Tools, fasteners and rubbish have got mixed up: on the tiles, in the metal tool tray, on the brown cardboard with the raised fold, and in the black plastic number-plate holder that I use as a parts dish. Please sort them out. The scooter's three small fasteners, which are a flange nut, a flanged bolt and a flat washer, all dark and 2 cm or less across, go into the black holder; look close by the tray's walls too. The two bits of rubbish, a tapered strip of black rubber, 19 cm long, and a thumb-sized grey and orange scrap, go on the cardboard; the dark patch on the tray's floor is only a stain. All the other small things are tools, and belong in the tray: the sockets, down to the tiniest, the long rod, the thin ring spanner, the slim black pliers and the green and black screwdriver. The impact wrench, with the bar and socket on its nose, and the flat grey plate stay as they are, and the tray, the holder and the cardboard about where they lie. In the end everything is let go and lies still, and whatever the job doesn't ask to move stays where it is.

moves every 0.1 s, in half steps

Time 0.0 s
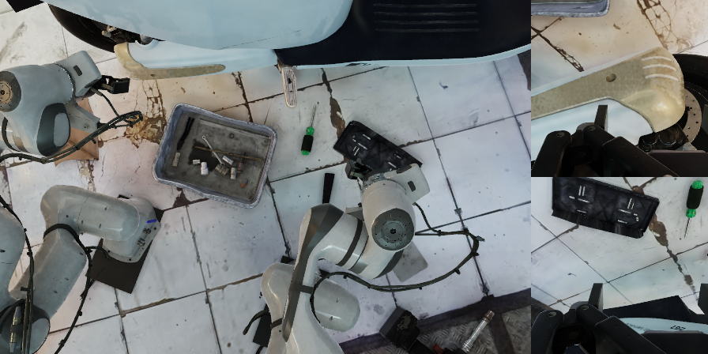C582 R562738293515588545405501531088e500694156 L393737353517587546405502531089e358695206

R503526514496498499460
R503552528490496501460
R506552530492496501460
R507564540487494500460
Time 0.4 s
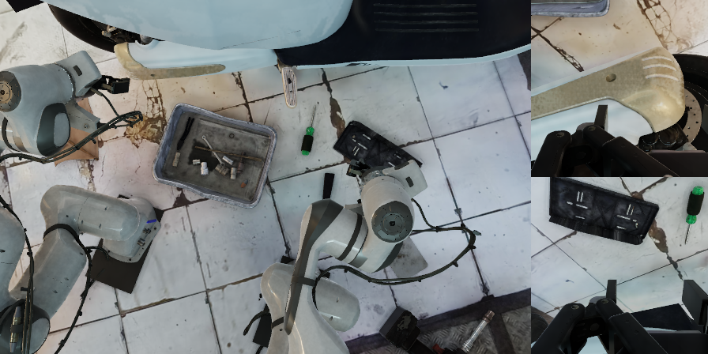C582 R562743295514589543405500531060e502691159 L393737353517587546405502531089e358695206

R510570547487492500460
R509578552485490501470
R512586555485490499480
R513590557483488499490
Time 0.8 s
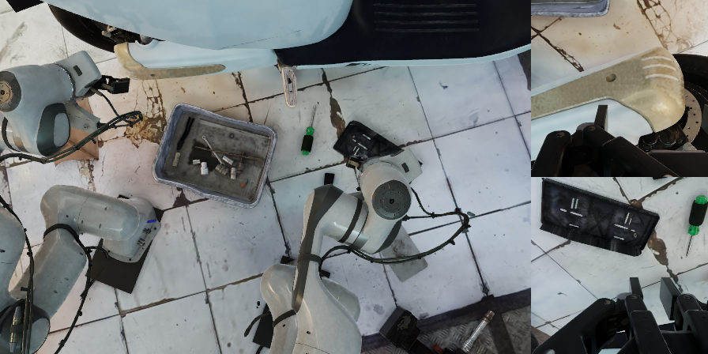C582 R562755301512592537404501528025e507683168 L393737353517587546405502531089e358695206

R515590558483488499500
R515588558483488499500
R516586560483488499500
R519582561483488499500
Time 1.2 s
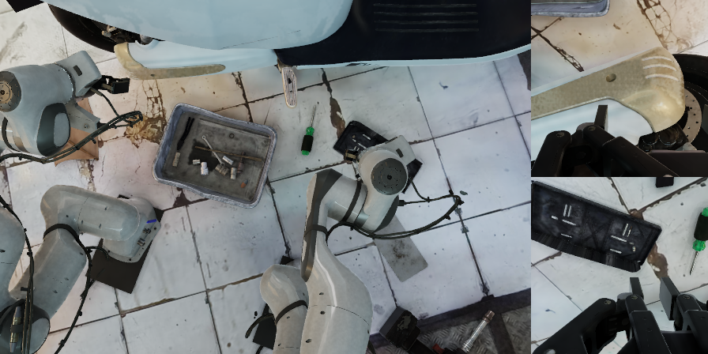C582 R563768307509595530403502524025e513674182 L393737353517587546405502531089e358695206

R519582563484488501500
R520584565484488501500
R520584565484488501500
R520586565484488501500
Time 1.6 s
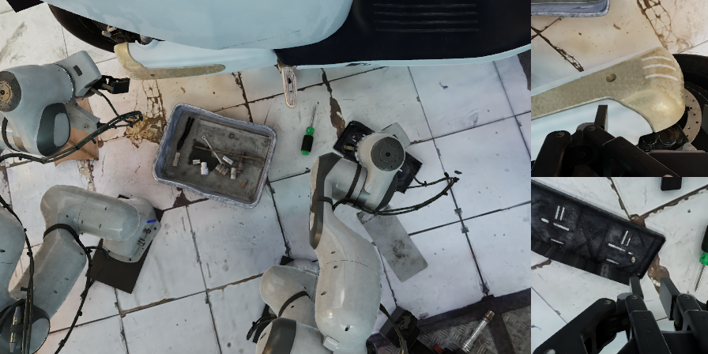C582 R564781313507597522402503520025e519669199 L393737353517587546405502531089e358695206

R521588567484488503500
R521588567484488503500
R519590568485490505500
R517590568487490504500
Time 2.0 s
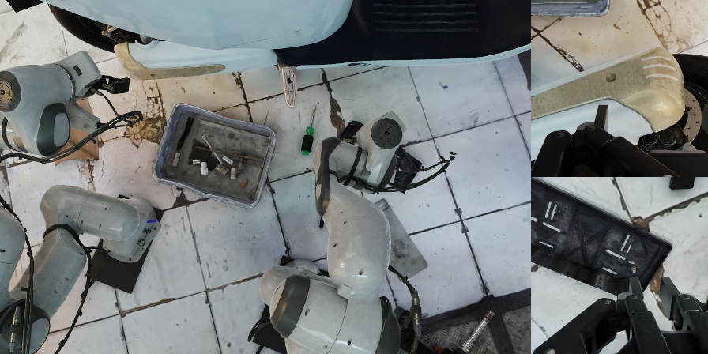C582 R565794320505599514401503515025e525668217 L393737353517587546405502531089e358695206

R517590568487490504500
R517590568487490504500
R516586566487490506500
R515578563489490506500
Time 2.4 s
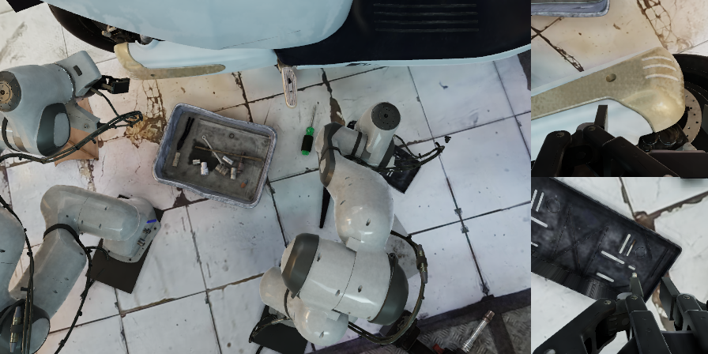C582 R566806326502600507401501511025e530671234 L393737353517587546405502531089e358695206

R514562554493492504500
R512550547493492504500
R508538542495494504500
R506530536497494503500
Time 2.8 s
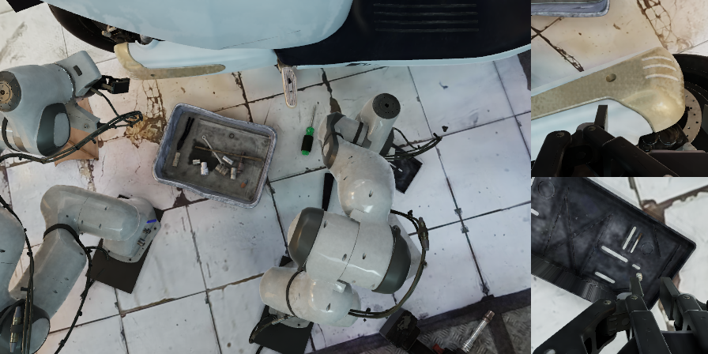C582 R568814331501600503400501509025e532675245 L393737353517587546405502531089e358695206

R502524531497496503500
R501520527497496503500
R501518523497496503500
R501516521497496503500
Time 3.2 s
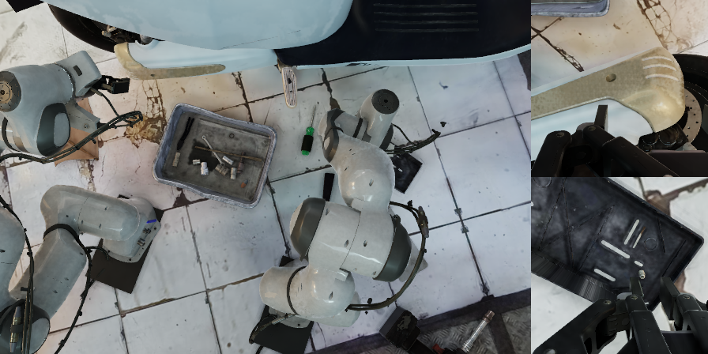C582 R568818334501600501400501508025e533678250 L393737353517587546405502531089e358695206

R500516519497496503500
R500514519497496505500
R499508515497496505500
R498502513
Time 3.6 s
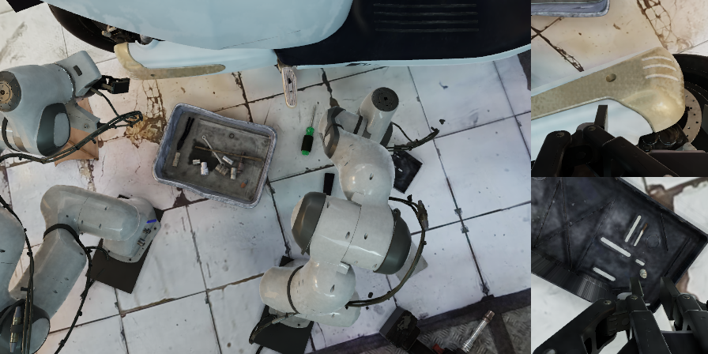C582 R569820335500600500400500507025e534679252 L393737353517587546405502531089e358695206

R499498511
R499496509
R498496507
R498496507
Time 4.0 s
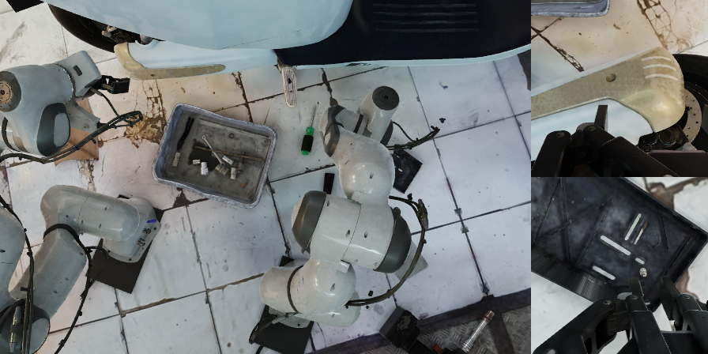C582 R569820336500600500400500506025e534680253 L393737353517587546405502531089e358695206

R497496505
R499498504
hold
hold
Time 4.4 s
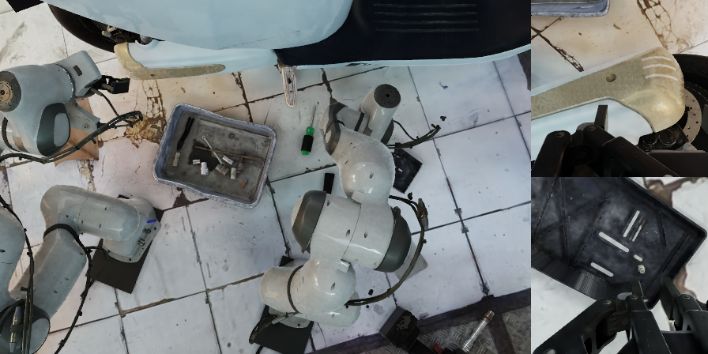C582 R568820336498600499400499506025e534680253 L393737353517587546405502531089e358695206

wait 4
R501524497
R503550495501500497500
R503562495
R504564499
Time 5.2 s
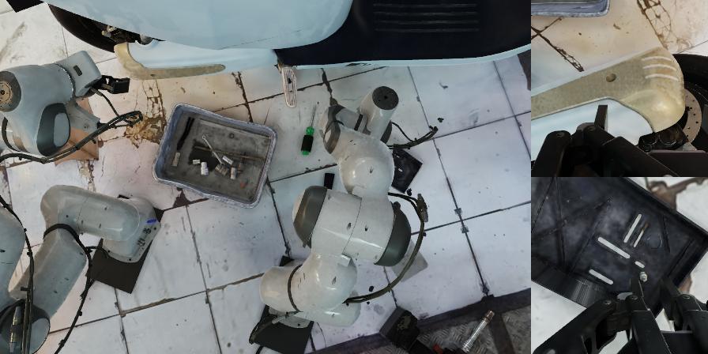C582 R568825336499600498400499506025e535682256 L393737353517587546405502531089e358695206

R502554499
R503542501
R503524503
R504510505
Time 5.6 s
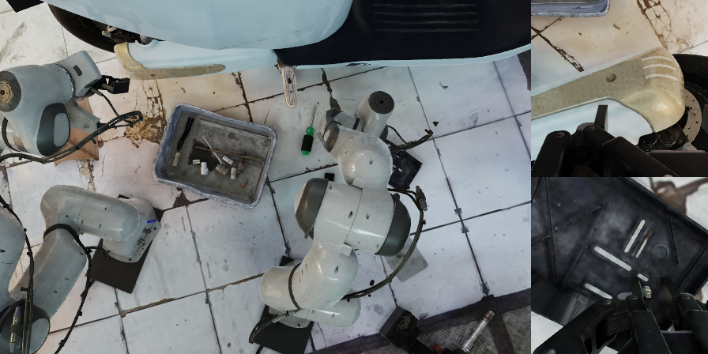C582 R568832335499600498400499506025e536684260 L393737353517587546405502531089e358695206

R504502507
R504500507
R504500507
R504500505
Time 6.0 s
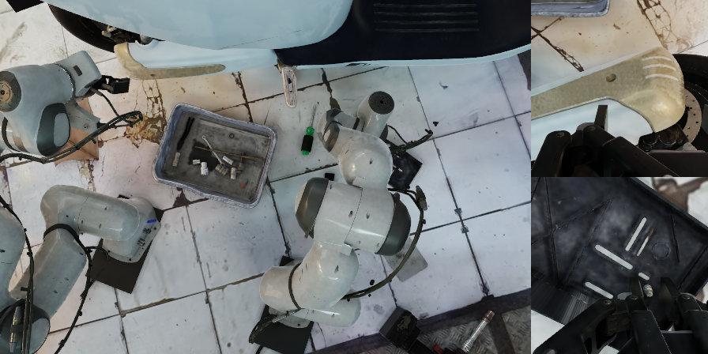C582 R568832335499600499400499506025e536685260 L393737353517587546405502531089e358695206

R503500503504500499475
R502502499502500499475
R499502498500500500478
R499502496500500500489
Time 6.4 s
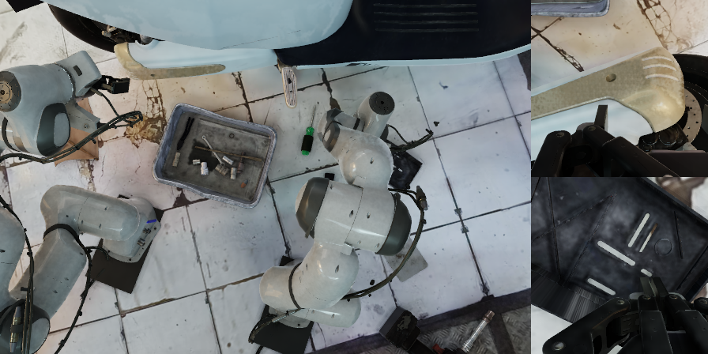C582 R569832336499600500400499506007e536685260 L393737353517587546405502531089e358695206

R499502496500500500493
R499502496500500500493
R499502496500500500493
R499502496
R499502496
R499500496
R499500496
R499490496
R499478496
R494458494
R491438492
R478422486
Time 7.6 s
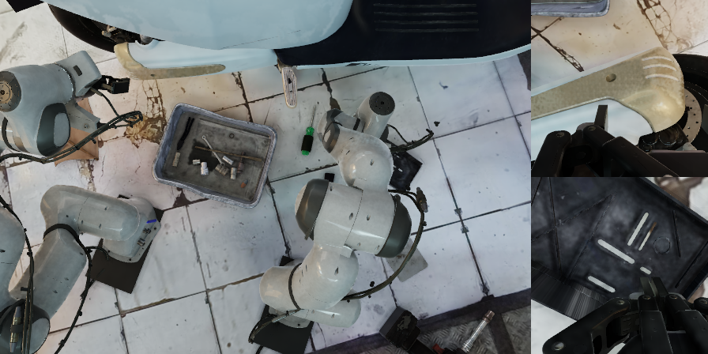C582 R569830336500600501400499506007e536683258 L393737353517587546405502531089e358695206

R463412479
R467428477
R474448479
R484466484
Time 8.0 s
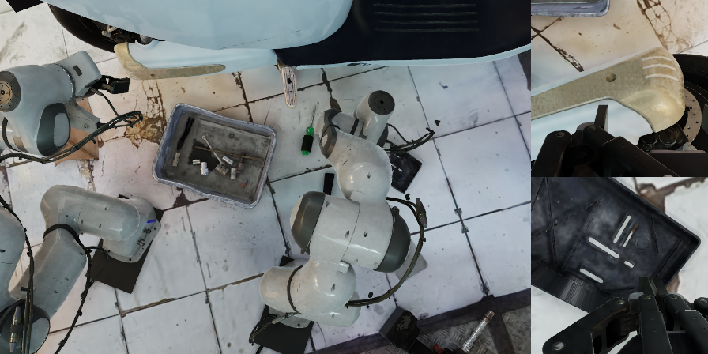C582 R565822335499600502400498504007e534679253 L393737353517587546405502531089e358695206

R492478488
R495482491497504497493
R496482493497504497493
R496480495
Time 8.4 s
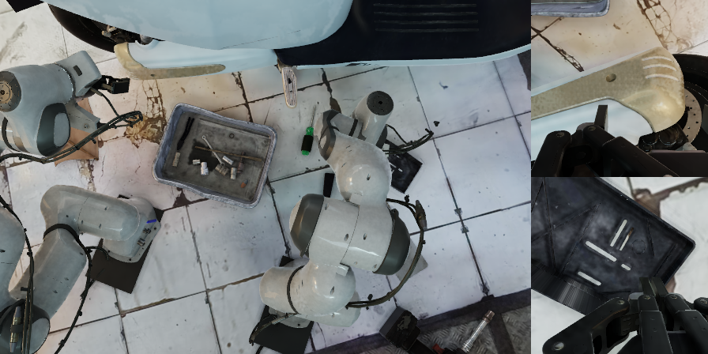C582 R564821334499600501400499505007e533679252 L393737353517587546405502531089e358695206

R499484496
R501490497
R503496497
R503502497
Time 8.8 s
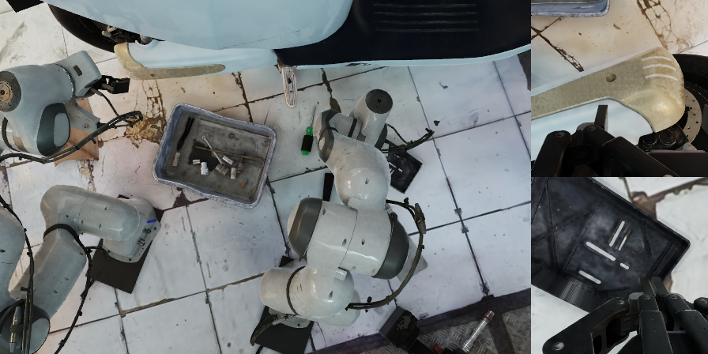C582 R564819333500600500400500506007e532678250 L393737353517587546405502531089e358695206

R502504499
R501504502
R501502504
R501502504
R501502504
R501502504
R501502504
R501502504
R475496489
R449490475501500497493
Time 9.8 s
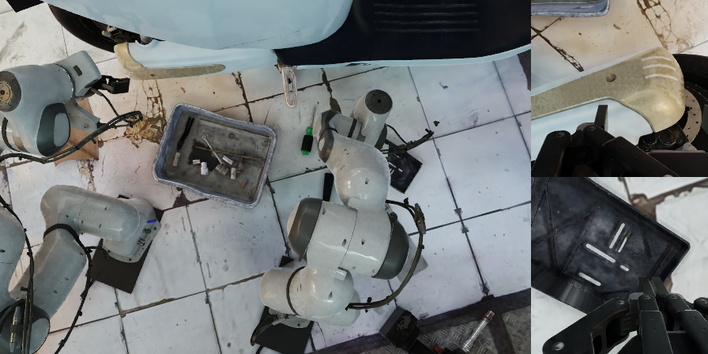C582 R563819333500600500400500506007e532677250 L393737353517587546405502531089e358695206

R449490473
R433482464
R427476459506502498493
R418474452508502497493
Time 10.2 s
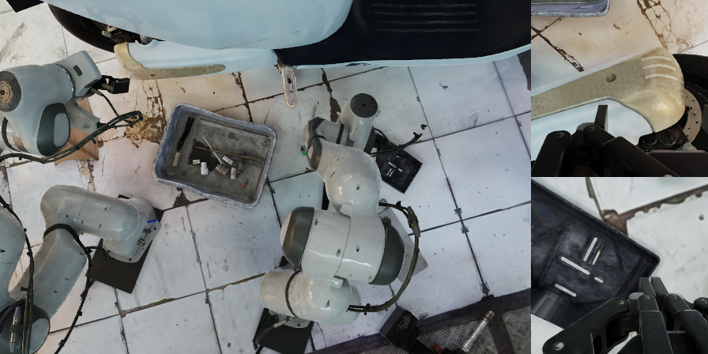C582 R554819329501600499400501506007e529675246 L393737353517587546405502531089e358695206

R435476459508500497493
R433476457508500497493
R428476457508502497493
R419476454508502497493
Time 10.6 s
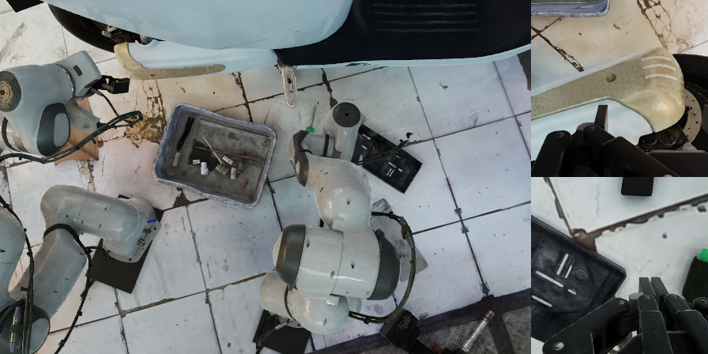C582 R544816323502600500400502506007e526672239 L393737353517587546405502531089e358695206

R437480464506502498493
R433478466506502498493
R432478466506502498493
R418478462508502497493
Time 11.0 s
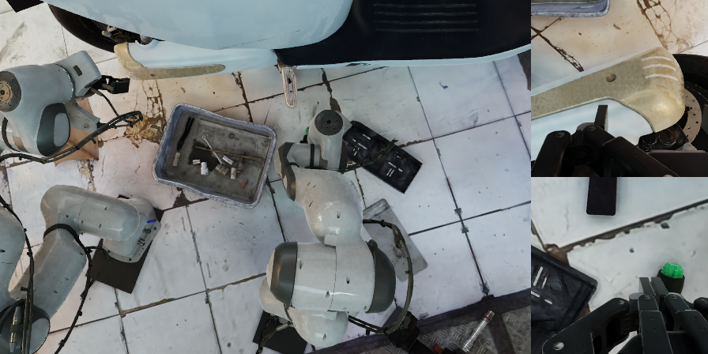C582 R533814319503600501400503506007e523670233 L393737353517587546405502531089e358695206

R435480471506500498493
R432480474506500498493
R429480478506502498493
R416480478505502496493
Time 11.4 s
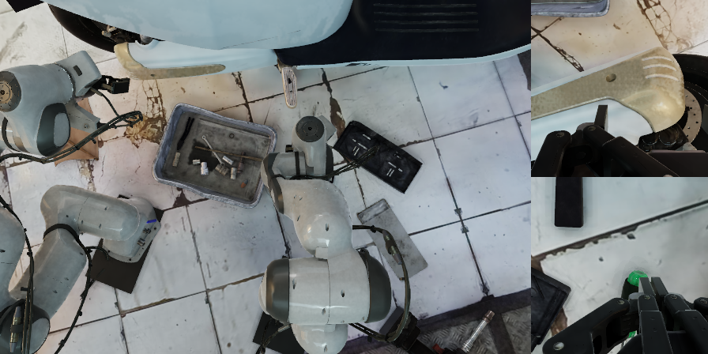C582 R522813315504600503400504506007e521669228 L393737353517587546405502531089e358695206

R428484480505502496493
R424484488
R423484497
R415486504
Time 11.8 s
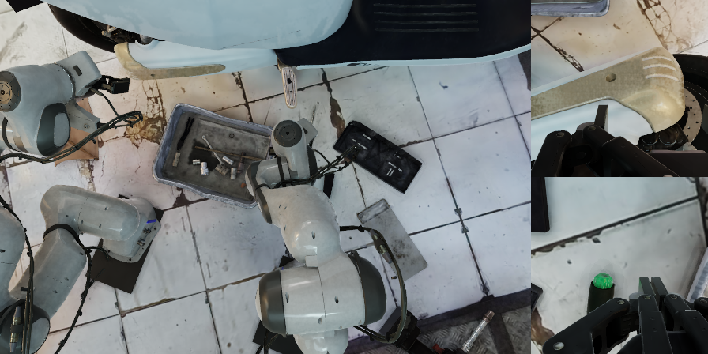C582 R510811314505600504400505507007e519669225 L393737353517587546405502531089e358695206

R430488505499502498493
R431492519
R431498534497502497493
R422504545495502497493
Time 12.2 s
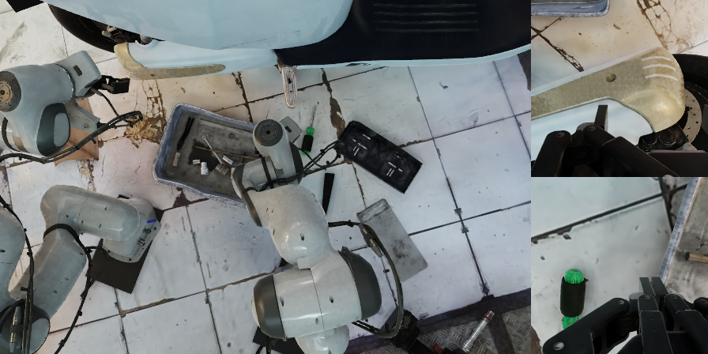C582 R500809316506600505400506507007e517669226 L393737353517587546405502531089e358695206

R432510542493502498493
R435528552492502501493
R440542559490502501493
R438554567490502501493
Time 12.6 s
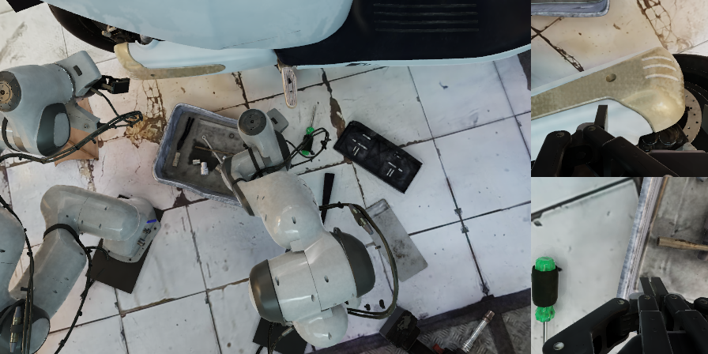C582 R492810321507600504400506507007e515670233 L393737353517587546405502531089e358695206

R453546554490500501493
R461558547490500501493
R471562539492500501493
R476564536494502500493
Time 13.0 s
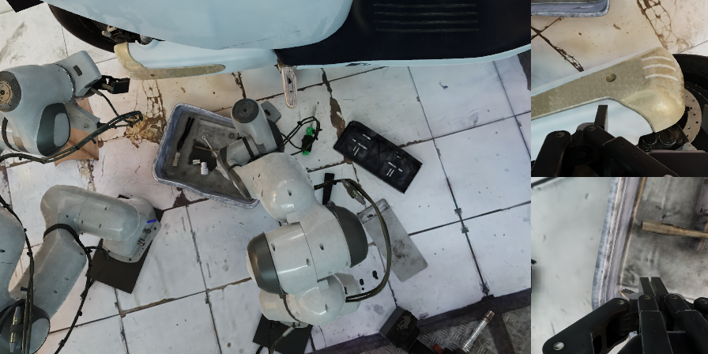C582 R486818328506600500400506507007e514675245 L393737353517587546405502531089e358695206

R479554530
R483550525
R486544522
R491540518
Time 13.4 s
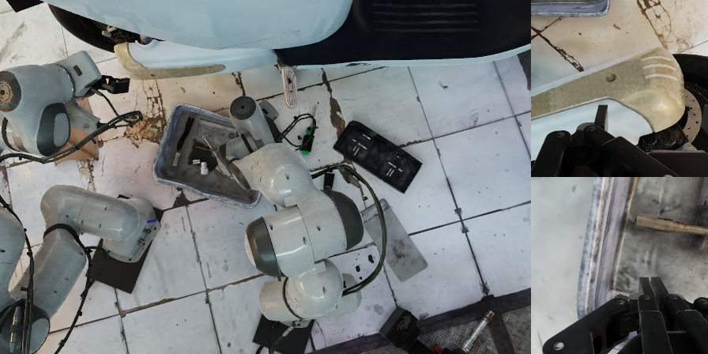C582 R485824329507600498400507507007e513678252 L393737353517587546405502531089e358695206

R492536515
R492528515
R492526515
R492526513
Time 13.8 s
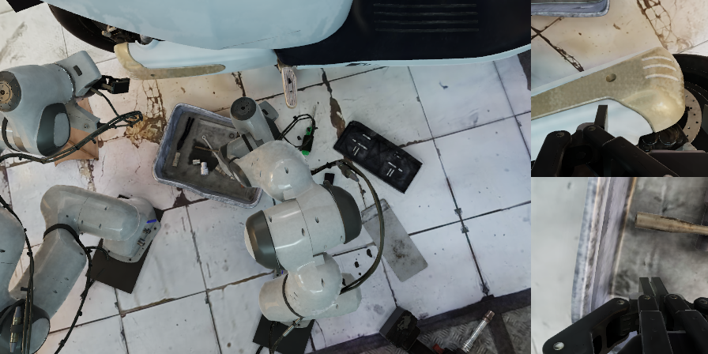C582 R485828330507600498400507507007e513680255 L393737353517587546405502531089e358695206

R494528513
R493526511
R493522511
R494516513
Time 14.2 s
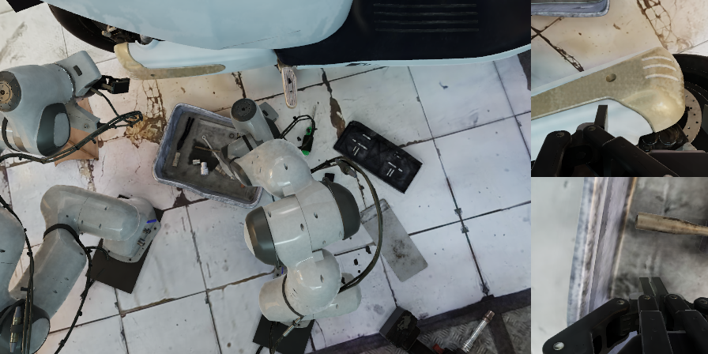C582 R485830330507600498400507507007e512681256 L393737353517587546405502531089e358695206

R494510513
R494508513
R493508511501500502514
R493508511501500502514
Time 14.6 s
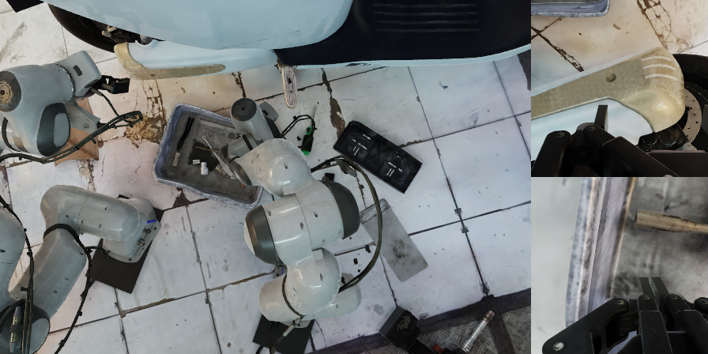C582 R485830330507600498400507507012e512681257 L393737353517587546405502531089e358695206

R494508508501500502513
R496506506
R497504503
hold
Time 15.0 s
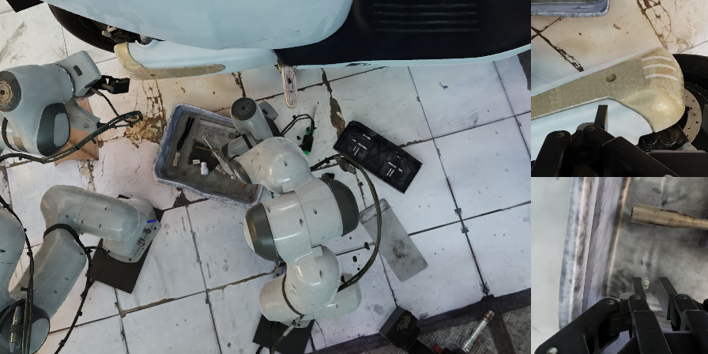C582 R484831331506600498400506507020e512682258 L393737353517587546405502531089e358695206

hold
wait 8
R499476498
R497456499
R482434502
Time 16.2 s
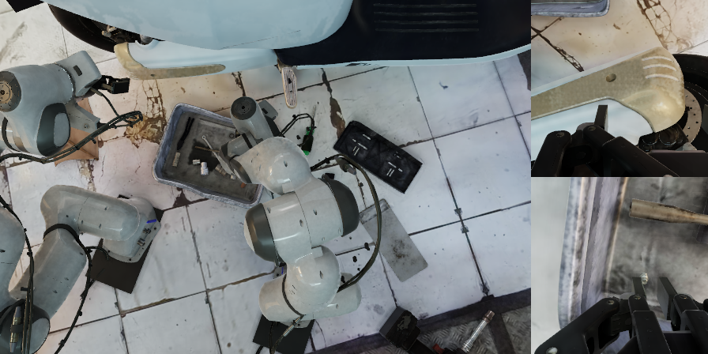C582 R484831332506600499400506507020e512682258 L393737353517587546405502531089e358695206

R465418501499500503500
R438430504
R425450504497500505500
R423472503497500505500
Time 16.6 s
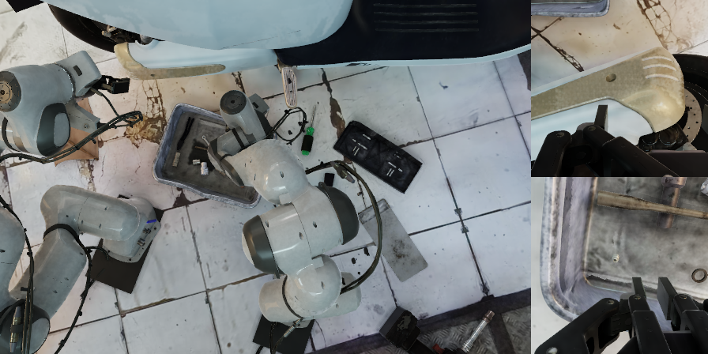C582 R475821335504600501400504507020e511679253 L393737353517587546405502531089e358695206

R439488500495502504500
R450498502495502504535
R457506504495502504535
R462510507495502504531
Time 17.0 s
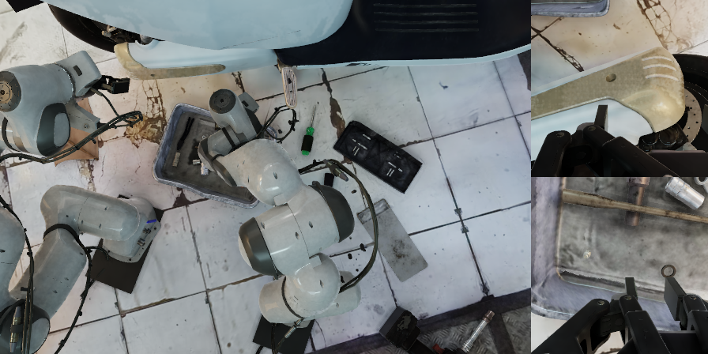C582 R468819335502600502400502506033e509680253 L393737353517587546405502531089e358695206

R466512505494504502522
R468510505494504502512
R470508504494504502500
R473506501494502502500
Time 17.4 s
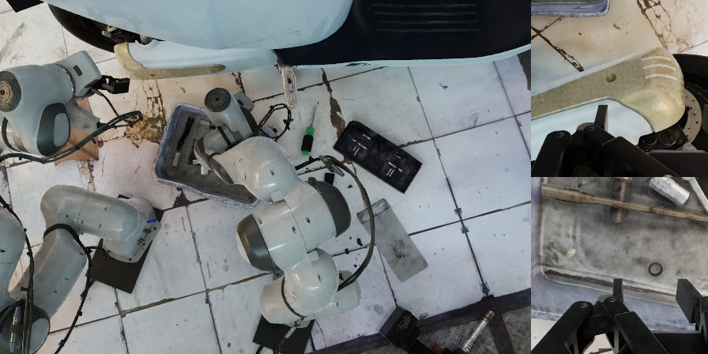C582 R464820336501600502400501506055e508681255 L393737353517587546405502531089e358695206

R475506500494502502500
R475506500494504502500
R480506498494504502500
R484506497494504502500
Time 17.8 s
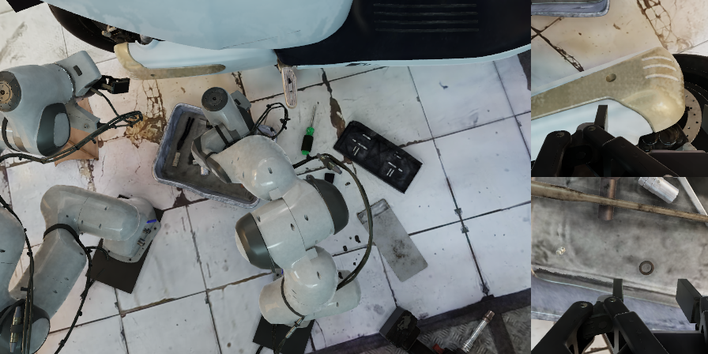C582 R461820337500600502400500506055e508682256 L393737353517587546405502531089e358695206

R490504497494504500500
R492504496
R494504496
R494504496
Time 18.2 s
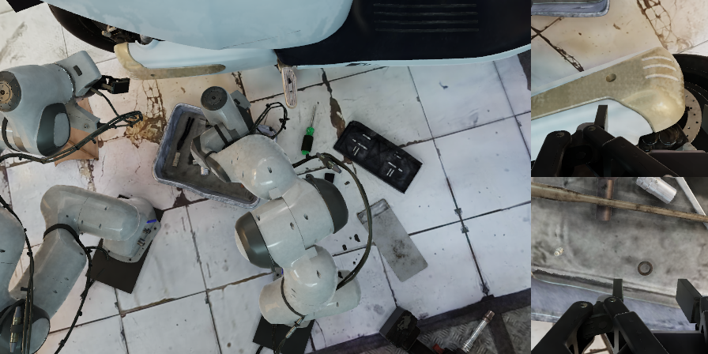C582 R461820337500600501400500507055e507682257 L393737353517587546405502531089e358695206

R494502496
R495502497
hold
hold
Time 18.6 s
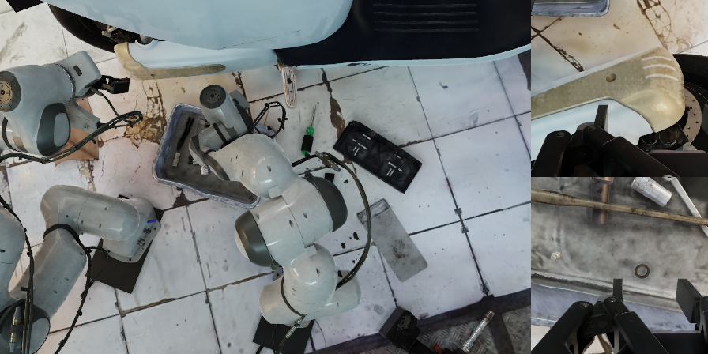C582 R460821337500600499400500508055e507683258 L393737353517587546405502531089e358695206

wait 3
R503518501
R503536501
R501546502
R500548506
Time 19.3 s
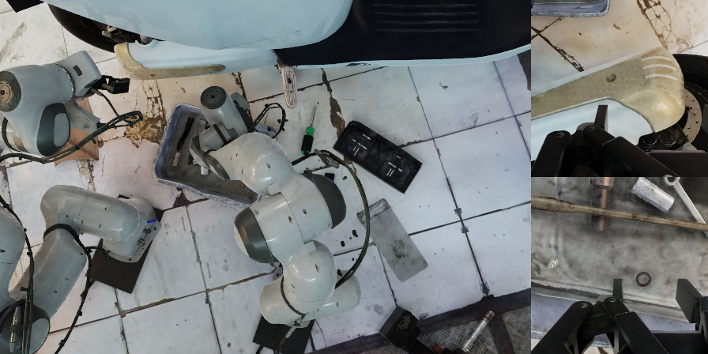C582 R460824335500600497400501508055e507684259 L393737353517587546405502531089e358695206

R502544512
R503536514506498500500
R503526516508498499500
R503522514508496499500
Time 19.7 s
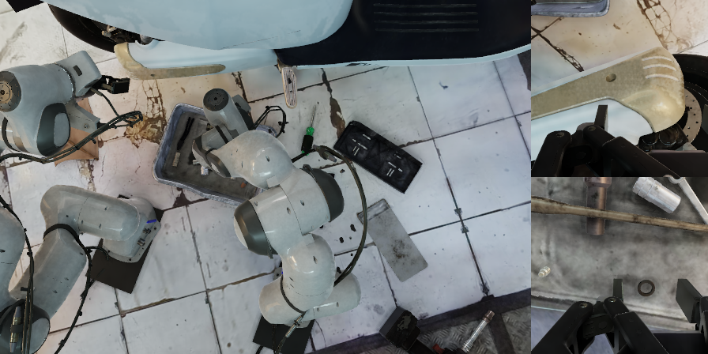C582 R460829335500600497400500509055e506686262 L393737353517587546405502531089e358695206

R502520512508496499500
R502518512508496497500
R502518512506498498500
R502518512506498498500
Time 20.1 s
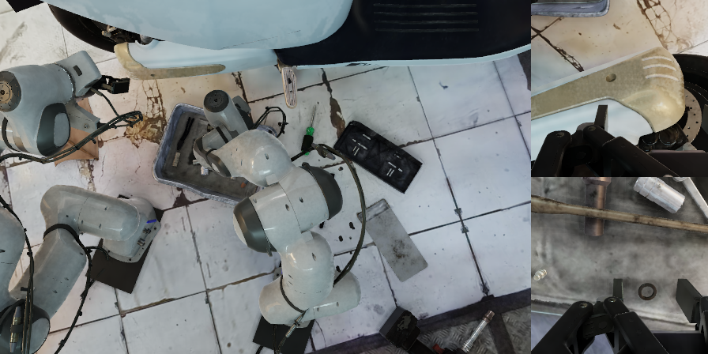C582 R460832335500600497400500508055e506688264 L393737353517587546405502531089e358695206

R502514512506498500500
R504510511508498499500
R504508511508496497500
R504504511508496497500
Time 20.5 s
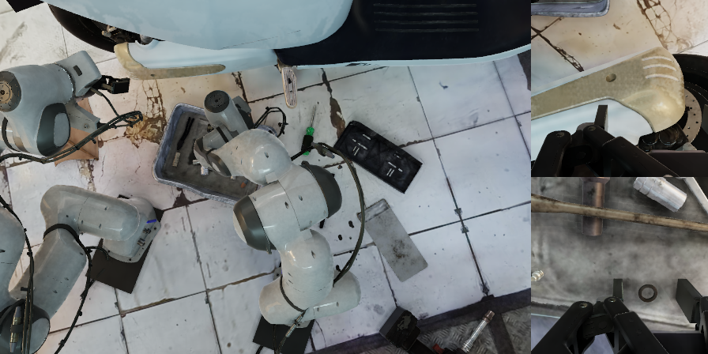C582 R460833336499600497400500508055e506688264 L393737353517587546405502531089e358695206

R503504509506496498500
R503502509506498498500
R503502508
R502502506
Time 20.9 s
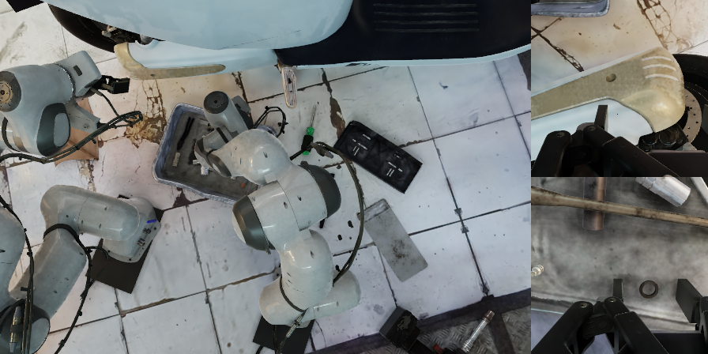C582 R460833337500600499400500508055e505688264 L393737353517587546405502531089e358695206

R501502502
hold
hold
hold
